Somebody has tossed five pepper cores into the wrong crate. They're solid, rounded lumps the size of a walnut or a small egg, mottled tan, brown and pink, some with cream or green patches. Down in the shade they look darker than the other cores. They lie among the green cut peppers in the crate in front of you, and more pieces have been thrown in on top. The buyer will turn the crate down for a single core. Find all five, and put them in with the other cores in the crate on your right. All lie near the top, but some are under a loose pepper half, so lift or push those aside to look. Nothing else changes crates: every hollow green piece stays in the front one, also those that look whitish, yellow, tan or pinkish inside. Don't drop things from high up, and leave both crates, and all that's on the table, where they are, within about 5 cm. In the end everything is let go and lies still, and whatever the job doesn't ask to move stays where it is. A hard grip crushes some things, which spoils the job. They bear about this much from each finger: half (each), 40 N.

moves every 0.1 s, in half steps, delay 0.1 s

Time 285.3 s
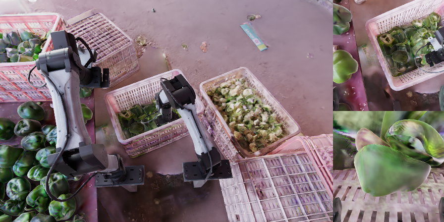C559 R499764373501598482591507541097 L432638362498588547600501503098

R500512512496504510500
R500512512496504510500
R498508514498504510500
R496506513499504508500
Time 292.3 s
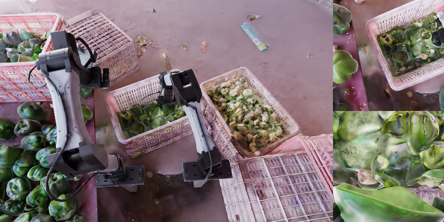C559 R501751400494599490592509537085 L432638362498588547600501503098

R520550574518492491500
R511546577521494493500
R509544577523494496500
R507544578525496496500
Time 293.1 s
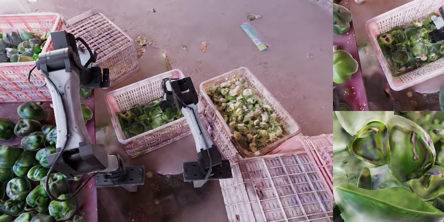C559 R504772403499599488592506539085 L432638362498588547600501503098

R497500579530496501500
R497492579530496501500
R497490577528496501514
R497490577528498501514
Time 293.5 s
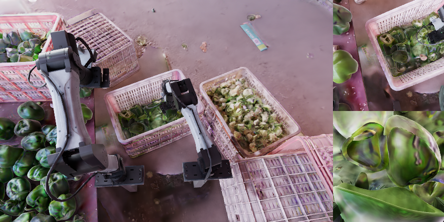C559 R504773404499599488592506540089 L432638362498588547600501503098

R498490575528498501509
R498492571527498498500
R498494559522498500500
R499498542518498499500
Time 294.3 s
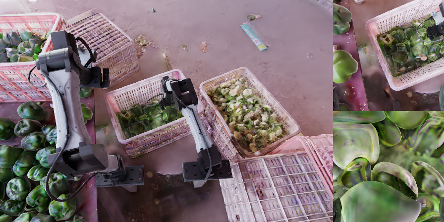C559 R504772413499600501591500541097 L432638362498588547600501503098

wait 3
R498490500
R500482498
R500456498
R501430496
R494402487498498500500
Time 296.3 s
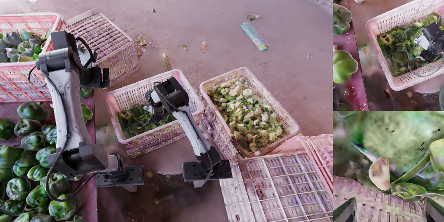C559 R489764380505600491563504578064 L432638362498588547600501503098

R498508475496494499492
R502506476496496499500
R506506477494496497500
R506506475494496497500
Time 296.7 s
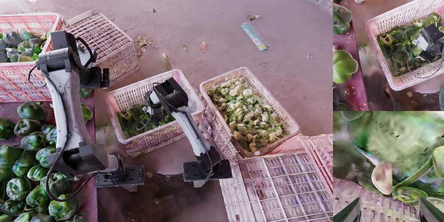C559 R488765380504600493561503579056 L432638362498588547600501503098

R506504477494498497500
R506504479494498497500
R500500486
R499498492
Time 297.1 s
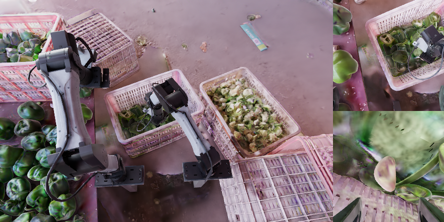C559 R488765378505599491560504580056 L432638362498588547600501503098

R501498494
R503498496
R503498496
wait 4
R501510496
R499524496
R499544492
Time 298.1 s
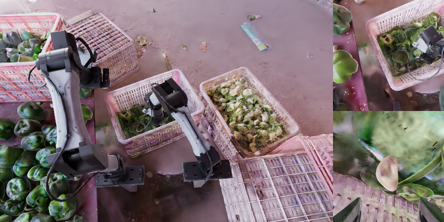C559 R488766377506599490560504580056 L432638362498588547600501503098

R497564491
R492566499
R484562513507500505500
R478554525511502508500
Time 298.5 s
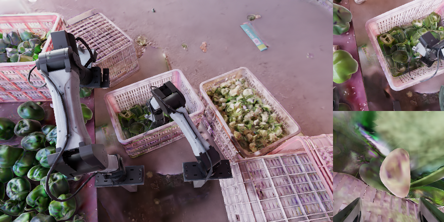C559 R492776371510598485560507580056 L432638362498588547600501503098

R477552529513502508500
R480542525511502508500
R480534523511502506500
R480520525511502506500
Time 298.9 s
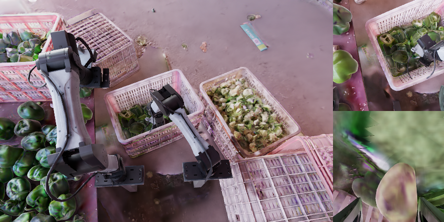C559 R491783371509599486560506580056 L432638362498588547600501503098

R479512527511502508500
R480508525509502508495
R482506525509502506495
R482506523509502506490
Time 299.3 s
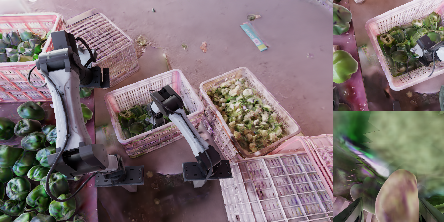C559 R491783372508599487559506580052 L432638362498588547600501503098

R484506522507502505490
R487506518507502505490
R490504511504502503490
R495502505502502500490
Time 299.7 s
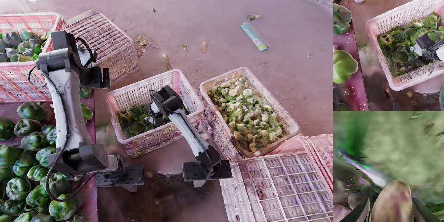C559 R489784374506599490559504580037 L432638362498588547600501503098

R498500502500502500490
R500500500500502500490
R500500500500500500490
R500500500500500500490
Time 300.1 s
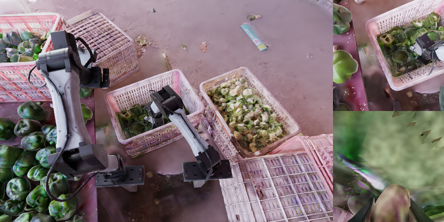C559 R489784375506599490560504580031 L432638362498588547600501503098

R500500500500500500495
R498500500500500500495
R500500500500500500495
R500500500500500500505
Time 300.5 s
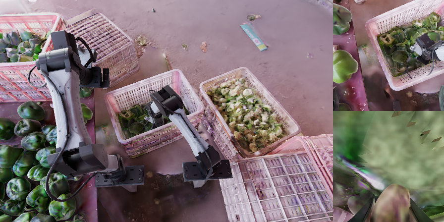C559 R489784375506599490560504580031 L432638362498588547600501503098

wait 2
R498490500
R498482502
R497458504
R495432505
R500402510500502500500
R504374515500506500500
R515346521502512500500
R529334519500516500500
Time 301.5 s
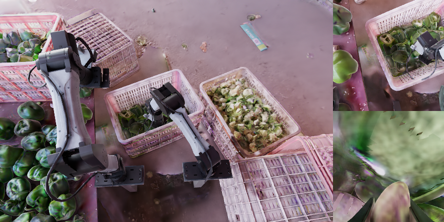C559 R487772377505600492561503579031 L432638362498588547600501503098

R550324515496522497500
R567320513497526495500
R584322504495528495500
R596326496493528495500
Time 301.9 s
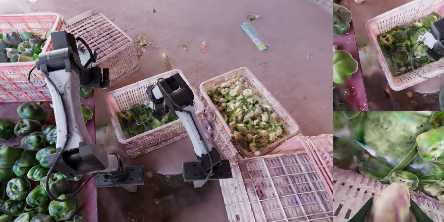C559 R493746383502600496569502572031 L432638362498588547600501503098

R613338491491532494500
R628350485491534494500
R646372476491544494500
R657388472493554495500
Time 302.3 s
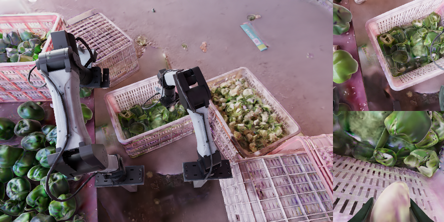C559 R509724387501600497581501558031 L432638362498588547600501503098

R666412467492558497500
R672430466494560497500
R672452464496558497500
R670468464498556498500
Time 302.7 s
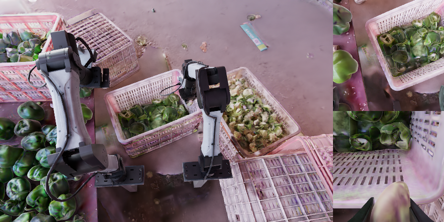C559 R536714387500600497596501529031 L432638362498588547600501503098

R666484467500556498500
R665494471502556498500
R650506476504556499500
R636518484507556497500
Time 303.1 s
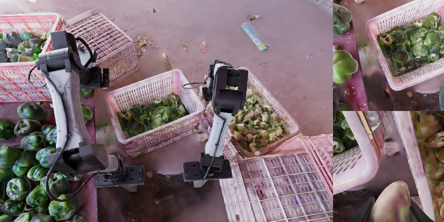C559 R563715383499600497600501497031 L432638362498588547600501503098

R611536492507544497500
R596548498504534499500
R584554504507522497500
R579554511509516497500
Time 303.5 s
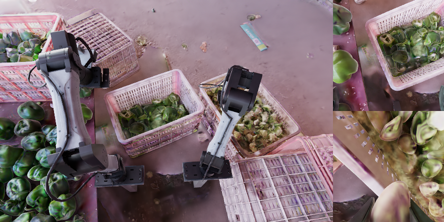C559 R579723381498600496597501476031 L432638362498588547600501503098

R571560514509512495500
R564568515509508495500
R550566515509506495500
R542562513509504495500
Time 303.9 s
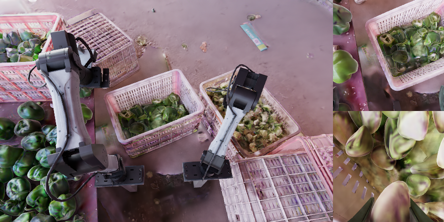C559 R587735381498600497595501468031 L432638362498588547600501503098

R534542516509502495500
R530526515509502495500
R524508514509500495500
R522498512507500495500
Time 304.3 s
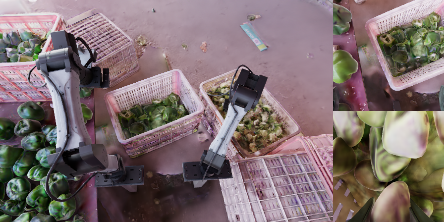C559 R589742382498600498594501467031 L432638362498588547600501503098

R519494507505500497500
R515494505
R516496503
R516496503
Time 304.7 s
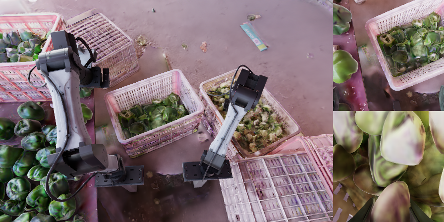C559 R590742382499600499594501467031 L432638362498588547600501503098

R514496502
R510496502
R504498503
R502498502
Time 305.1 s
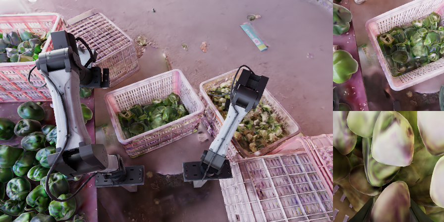C559 R591742382499600499594501466031 L432638362498588547600501503098

hold
R500498502502498498516
R500498502502500500516
R500498500500500500511
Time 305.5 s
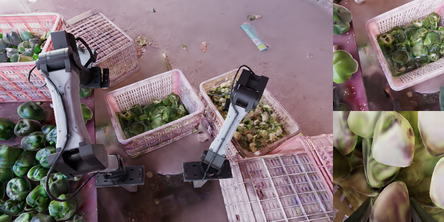C559 R592742383500600501594500467046 L432638362498588547600501503098

R497498495
R499498496
R497498495
R497490495
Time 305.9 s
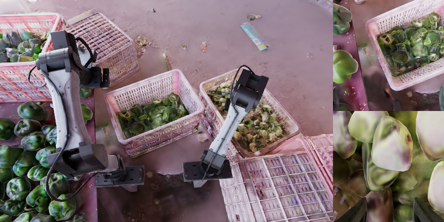C559 R592742383500600501594500467046 L432638362498588547600501503098

R497480495
R493454495
R490428496500498500500
R468394497502492500500
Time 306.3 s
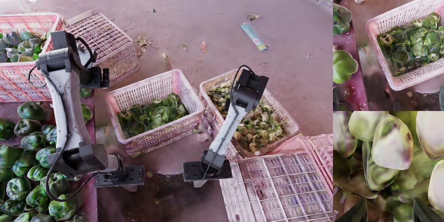C559 R592740383500600500594500467046 L432638362498588547600501503098

R446374497502486500500
R398382493499480504500
R352404489495474507500
R324442485494452509511
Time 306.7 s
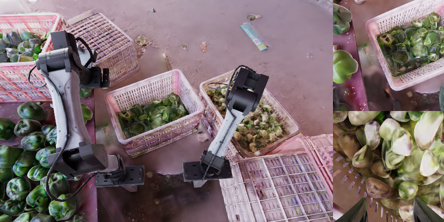C559 R583721387503600507597499476046 L432638362498588547600501503098

R318464486496434510511
R321484490500424510516
R322494499504420511510
R323504505508422512514
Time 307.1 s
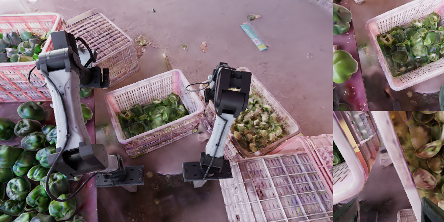C559 R554718386497600505599502513066 L432638362498588547600501503098

R323510513512424510509
R325516517514428511513
R325526517516430511509
R327544505512430510513
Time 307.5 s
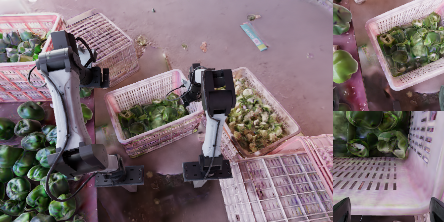C559 R526719388492599508586503551083 L432638362498588547600501503098

R330558500511432510509
R344558498511438510509
R354550502512444510505
R364544503514450513500
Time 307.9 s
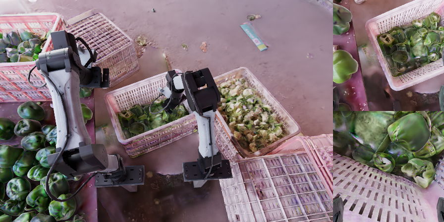C559 R502729385487599506563504577095 L432638362498588547600501503098

R370546501512456512500
R373552493510458512500
R376556487509460510500
R377558481509462510500
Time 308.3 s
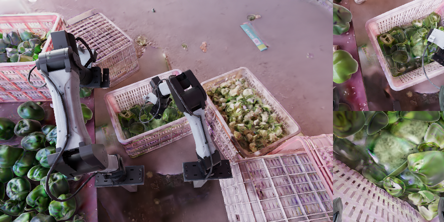C559 R484737383484598507544501590095 L432638362498588547600501503098

R378558478509462510500
R383560472506462511500
R385560471506464511500
R401554473507468509500
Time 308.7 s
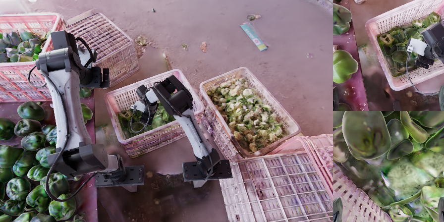C559 R468747379481598506526499597095 L432638362498588547600501503098

R413548473505472509500
R434534481503480509500
R451526488503486509500
R469516493501490506500
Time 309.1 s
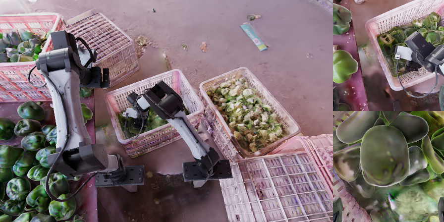C559 R458753376479598506515498599095 L432638362498588547600501503098

R477512494501494506500
R479510492499494506500
R481510491499496506500
R481510491499496506500
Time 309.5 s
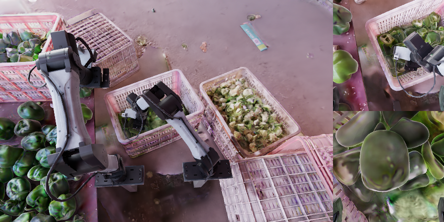C559 R458753376478597506514497599095 L432638362498588547600501503098

R481510491499496506500
R485508491
R489504494
R494500499
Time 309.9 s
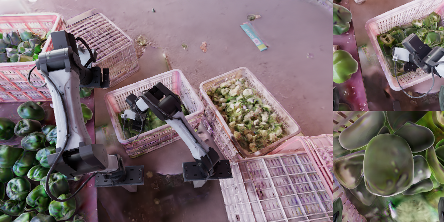C559 R456754375476597505512498599095 L432638362498588547600501503098

hold
hold
hold
hold
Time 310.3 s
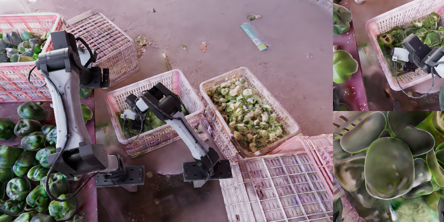C559 R455754375475597505512498599095 L432638362498588547600501503098

R498514502
R493526503
R487548504
R484560501
R482562501
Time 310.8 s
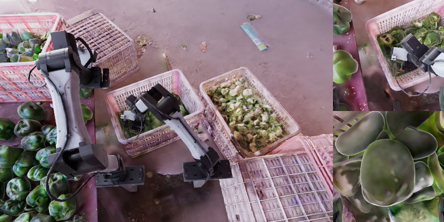C559 R454761376475597505512498599095 L432638362498588547600501503098

R484556501
R485548506
R485546508
R487536506
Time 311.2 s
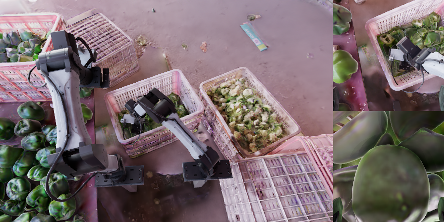C559 R451770376475597505510498599095 L432638362498588547600501503098

R491530503
R496516499
R496506501
R498500502500504498495
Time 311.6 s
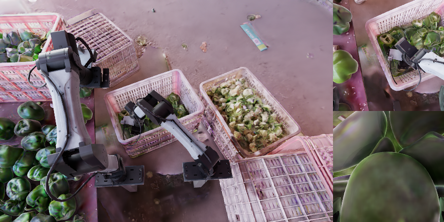C559 R450774376475597505510498599095 L432638362498588547600501503098

R498500502500504498495
R502502500498504498490
R507506497498506498490
R507506495496506497490
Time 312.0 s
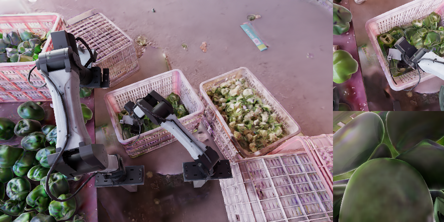C559 R449773377474597505510497599083 L432638362498588547600501503098

R507504495498504498490
R507502497498502498490
R507502497498502498490
R507502497498500498490
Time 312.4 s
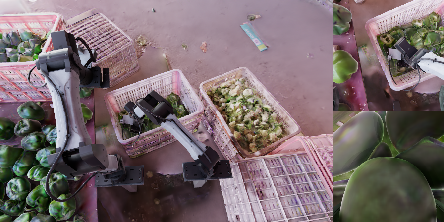C559 R449773377475597505512498599074 L432638362498588547600501503098

R507502497498500498490
R505502497500500498490
R504502499500500498505
R504502499
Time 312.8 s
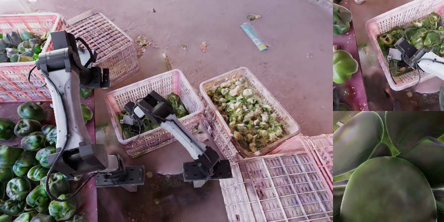C559 R449773377475597505512498599073 L432638362498588547600501503098

R504502499
R504502499
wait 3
R502492498
R502484498
R502462498
R504440499
R514416502
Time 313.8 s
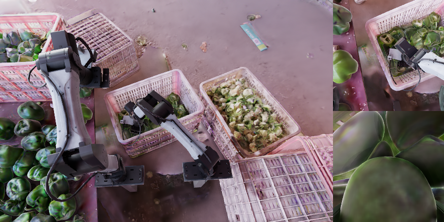C559 R451773375476597505512498599073 L432638362498588547600501503098

R518394515
R544402540505500505500
R571420559507498507500
R598458567507498507500
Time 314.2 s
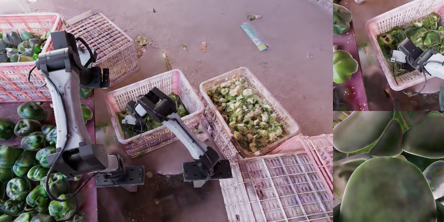C559 R459765374479598503513500599073 L432638362498588547600501503098

R603488566507496509500
R570504554508492512500
R534510550511488516500
R509522542511488516500
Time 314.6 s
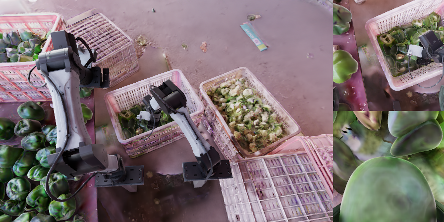C559 R478768381482598503517500599073 L432638362498588547600501503098

R506542525508488513500
R504556513504490511500
R499554518504492511500
R501550520506494511500
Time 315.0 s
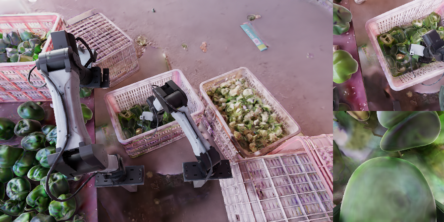C559 R479773382479598502514500599073 L432638362498588547600501503098

R505556517507494507500
R509556510505494505500
R511556506506494503500
R514556500506494501521
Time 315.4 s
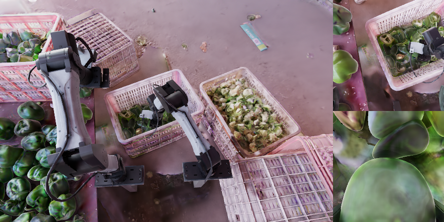C559 R477773385475597503514501599073 L432638362498588547600501503098

R517556497506496499521
R517546495504496499513
R502506512506496503500
R489484531509496506500
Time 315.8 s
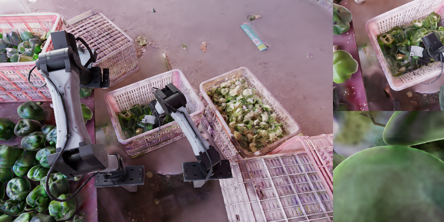C559 R481782381478598502512501599093 L432638362498588547600501503098

R492486525507498505500
R491486519505500505500
R489486514
R490488511
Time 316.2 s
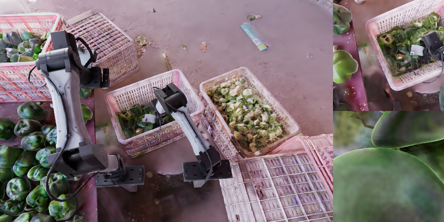C559 R481782383477597504511499599093 L432638362498588547600501503098

R493488507
R493488507
R493490505
R493490505
R493490505
R495490503
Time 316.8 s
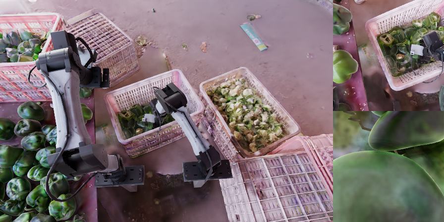C559 R480781384477597505511498599093 L432638362498588547600501503098

R496494501
hold
R501502494
R501504494
